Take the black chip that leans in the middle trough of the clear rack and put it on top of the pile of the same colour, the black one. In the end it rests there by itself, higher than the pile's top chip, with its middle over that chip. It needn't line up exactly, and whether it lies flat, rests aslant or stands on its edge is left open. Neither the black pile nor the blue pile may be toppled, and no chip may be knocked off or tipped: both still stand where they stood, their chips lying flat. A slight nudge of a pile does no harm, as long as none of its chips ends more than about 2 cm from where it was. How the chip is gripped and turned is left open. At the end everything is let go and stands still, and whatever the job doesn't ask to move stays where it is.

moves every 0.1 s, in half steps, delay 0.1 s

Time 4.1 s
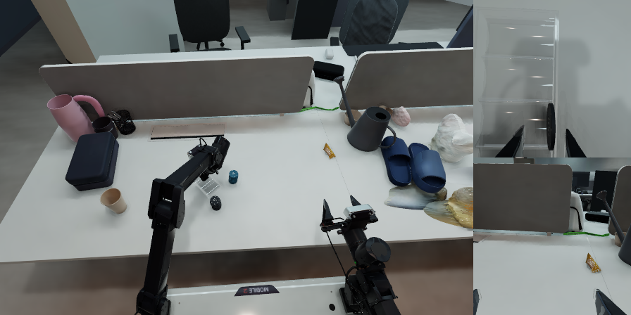C551 R578673343488495599599499512088 L462712400469586540573494568032

L506508500
L506508500
L504508499
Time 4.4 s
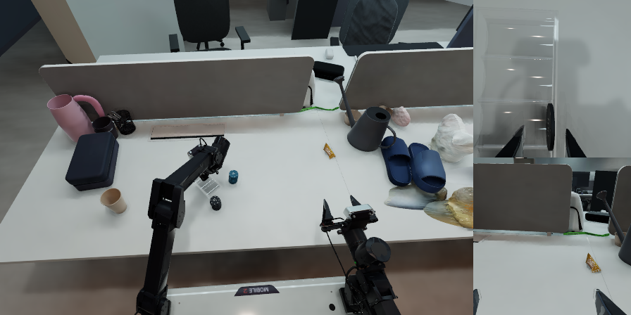C551 R578673343488495599599499512088 L462712400469586541573494568032

L504506499
hold
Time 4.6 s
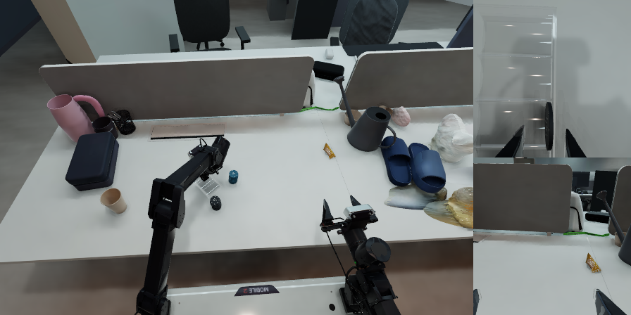C551 R578673343488495599599499512088 L463713400470586540574494568032

hold
hold
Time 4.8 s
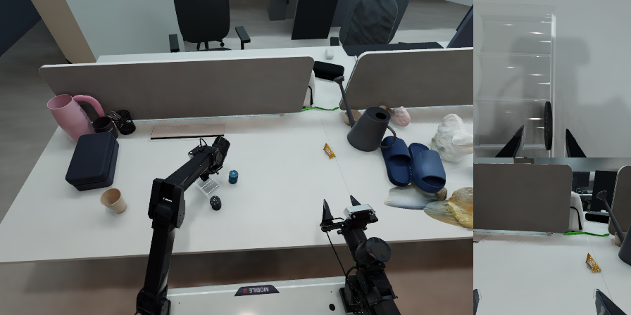C551 R578673343488495599599499512088 L463713400470586540574494567032

L498500499500500500468
L498500499500500500468
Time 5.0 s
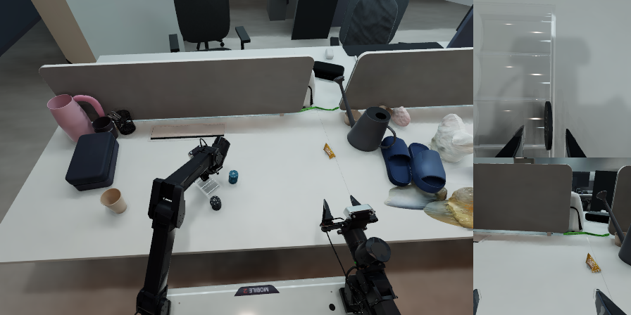C551 R578673343488495599599499512088 L463713400470587540574494567024

L498498499501500498483
hold
